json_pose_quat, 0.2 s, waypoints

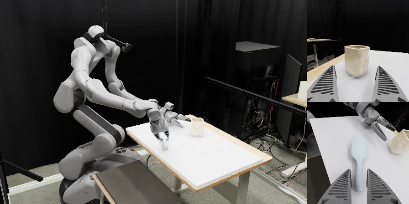R 532 -167 72, -1 61 -80, 90 34 25, 47. L 625 107 55, 92 -37 -12, -37 -93 0, 119. Camera 999 -1681 880, -31 89 -34, 94 33 0
{"right": {"position": [0.532, -0.167, 0.072], "rotation": [0.174, -0.506, -0.801, -0.268], "gripper": 0.047}, "left": {"position": [0.625, 0.107, 0.055], "rotation": [0.125, 0.734, -0.140, 0.653], "gripper": 0.119}}

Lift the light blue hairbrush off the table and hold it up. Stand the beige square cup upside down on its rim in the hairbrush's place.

{"right": {"position": [0.534, -0.155, 0.059], "rotation": [0.175, -0.507, -0.800, -0.270]}, "left": {"position": [0.648, 0.097, 0.048], "rotation": [0.124, 0.734, -0.138, 0.653]}}
